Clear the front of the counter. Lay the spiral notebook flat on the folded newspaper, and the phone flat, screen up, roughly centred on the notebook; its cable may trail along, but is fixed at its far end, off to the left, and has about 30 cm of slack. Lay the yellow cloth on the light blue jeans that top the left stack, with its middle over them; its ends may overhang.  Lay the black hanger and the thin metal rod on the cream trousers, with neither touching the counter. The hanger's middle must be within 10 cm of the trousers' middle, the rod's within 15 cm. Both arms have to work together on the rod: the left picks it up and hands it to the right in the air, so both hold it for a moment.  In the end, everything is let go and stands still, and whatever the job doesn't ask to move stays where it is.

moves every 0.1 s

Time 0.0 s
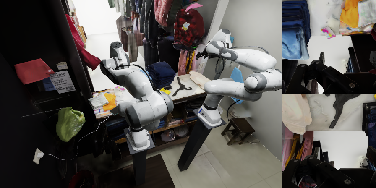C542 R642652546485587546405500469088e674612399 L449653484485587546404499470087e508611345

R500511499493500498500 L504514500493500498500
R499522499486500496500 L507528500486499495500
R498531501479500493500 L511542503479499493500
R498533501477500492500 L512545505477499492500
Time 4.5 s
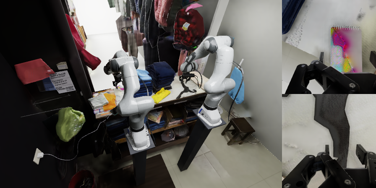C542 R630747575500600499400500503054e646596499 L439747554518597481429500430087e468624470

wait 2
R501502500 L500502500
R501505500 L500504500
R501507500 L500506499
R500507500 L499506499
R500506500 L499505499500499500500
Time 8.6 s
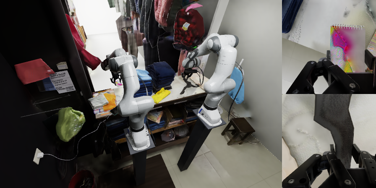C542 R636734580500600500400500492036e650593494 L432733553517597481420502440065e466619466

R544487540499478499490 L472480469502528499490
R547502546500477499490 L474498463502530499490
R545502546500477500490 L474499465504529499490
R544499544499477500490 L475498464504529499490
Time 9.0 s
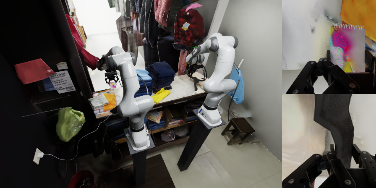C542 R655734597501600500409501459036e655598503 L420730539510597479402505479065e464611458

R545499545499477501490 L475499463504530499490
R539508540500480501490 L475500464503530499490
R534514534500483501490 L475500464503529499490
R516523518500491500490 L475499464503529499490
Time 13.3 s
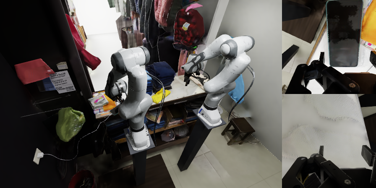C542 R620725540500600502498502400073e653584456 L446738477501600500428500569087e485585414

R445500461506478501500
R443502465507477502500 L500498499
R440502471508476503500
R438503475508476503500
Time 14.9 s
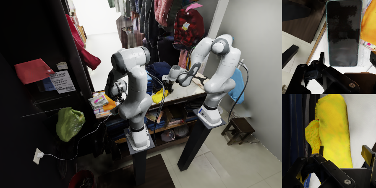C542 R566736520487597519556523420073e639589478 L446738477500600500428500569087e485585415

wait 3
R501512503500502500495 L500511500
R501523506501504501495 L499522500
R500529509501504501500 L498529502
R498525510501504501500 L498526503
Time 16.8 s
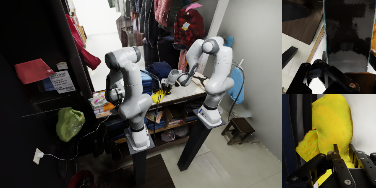C542 R565748524487597522551525417019e633596492 L446753477500600500428500570080e473590429

R503500498499500499477
R502500499499500499487
R501501500499500499488
R501501500500500499488
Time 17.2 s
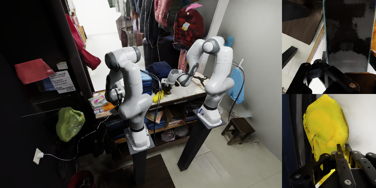C542 R565748524487597521551524417011e634595492 L446753477500600500428500569079e473590429

R502502499500499499489
R501502499
hold
hold
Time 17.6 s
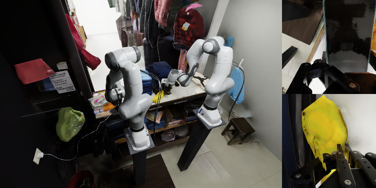C542 R565748524488597521551524418010e634595492 L446753477500600500428500569079e473590429

hold
hold
hold
hold
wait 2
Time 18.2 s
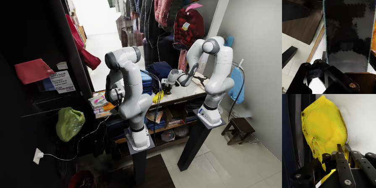C542 R565748524488597521551524418010e634595492 L446753477500600500428500569079e473590429

hold
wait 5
R501485496499503500491 L501483500
R502483495499504499491 L501483500
R505469491498505498491 L500469499
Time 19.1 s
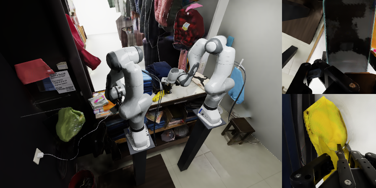C542 R566743522489597520548522415009e636592485 L445747477500600500428500569079e478588423

R503452486496509498491 L493457501500502500490
R504432483494512497491e524476393 L486439506501503499490
R498417478493513498491e530482383 L465448514501506496490
R490406470491513499491e536490387 L449472520502510494490
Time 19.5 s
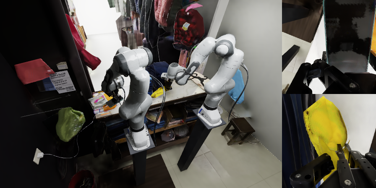C542 R566728521495598519539519410009e642586465 L436727481503600502433501575079e487585410

R475398466490510503491e538496404 L435496527502511494490
R461395462490507505491e535501426 L437500529502511494490
R456405466491504506491e526503455 L440495529502511494490
R464428484494503504491 L437495527502511493490
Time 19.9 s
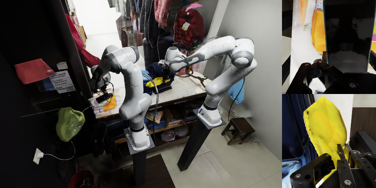C542 R553690509492599509529511405009e652586440 L410727492512599504447503585079e470590425

R470447498496503503491 L442503525502510494490
R466440492497503503491 L448510525502509495490
R464434488498503503491 L471523514501505497490
R463439493498503504491 L489531504
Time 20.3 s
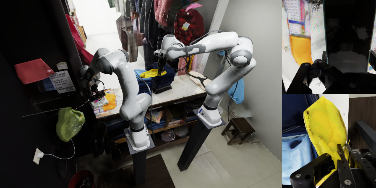C542 R539667506487599506525509403009e650586444 L393734500519598504456505590079e456599436

R453451506498502504491 L502526499
R446458515499502503491 L501516501
R439473526500501503491 L500504500
R438482533501500504492
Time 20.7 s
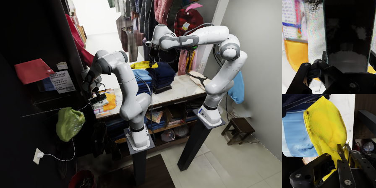C542 R517652513482598504523508403009e640587462 L394740500519598504456505590079e453602438

R437491537502500504492
R437492537502501504492
R438492536502501504492
R439490536502501504492
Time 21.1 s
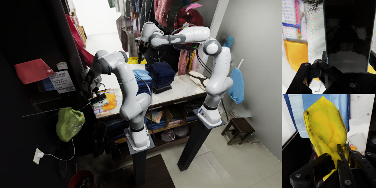C542 R492651528476597506521512403009e624597486 L393740500518598504456504590079e453602438

R467504543503501501492
R495517548503500498492
R530521540504500496492
R546519525505500496492
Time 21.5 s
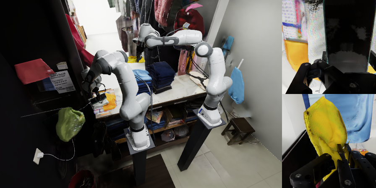C542 R493659545480597510521514403009e618604493 L393740500518598504456504590079e454602438

R555518511506501494492
R554517509505501494492
R529521501504501495492
R507525492503500496492
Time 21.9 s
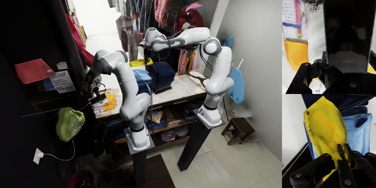C542 R510668547489598516522518404009e627596487 L394740500518598504456504590079e454602438

R489526484504500496492
R486524486504501496492
R486518489503501497492
R488515491502501497492
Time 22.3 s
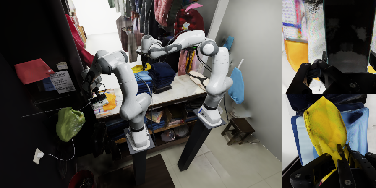C542 R506678540495598519522520405009e623598489 L393740500518598504456504590079e454602438

R493505497
R497499501
R500495503
R500496502
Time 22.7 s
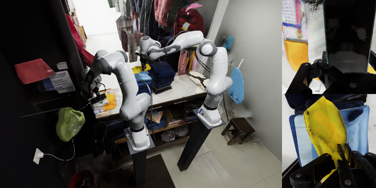C542 R504680540496598520522520405009e621600489 L393740500518598504456504590079e454602438

R500497500
R499497500
R500498500
hold
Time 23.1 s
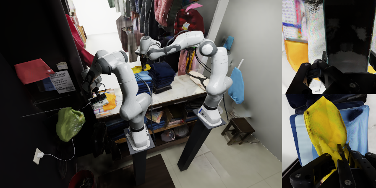C542 R504679540496598520522521405009e621600489 L393740500518598504456504590079e454602438

hold
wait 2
R501505496500500500540 L500500500500500500514
R502511493500500500540 L500500500500500500508
R502509494500500500540 L500500500500500500508
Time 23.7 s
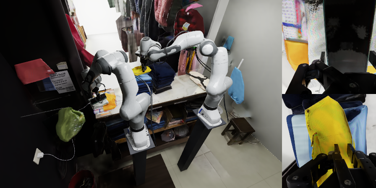C542 R505682538496598520522521405025e621599489 L393740500518598504456504590086e454602438

R501503499500500501540
R500498501500500500540 L498486499
R500500500500500500540 L496470499
R500501499500500500538 L512457499501502499460
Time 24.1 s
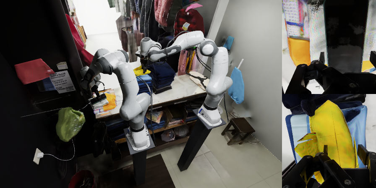C542 R505682538496598520522521405064e622599488 L393732500518598505456504590086e457599435

R500500500500500500529 L531458500502504498460
R501484497500500500519 L552481502502505498460
R501468494500500500509 L560498504503504498460
R514460481498499500500 L563511505503504498460
